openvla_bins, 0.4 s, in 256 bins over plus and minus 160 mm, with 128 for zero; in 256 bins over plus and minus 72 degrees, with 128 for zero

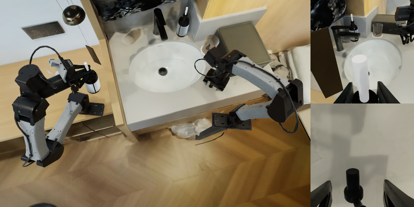R 294 -92 940, 0 32 95, 85 50 -16, 59. L -254 -127 690, 79 -49 38, 59 78 -22, 26. Camera 980, 2 -30 -95

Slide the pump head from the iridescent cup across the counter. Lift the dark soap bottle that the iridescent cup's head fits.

127 125 117 130 116 82 157 156 135 117 137 136 161 0
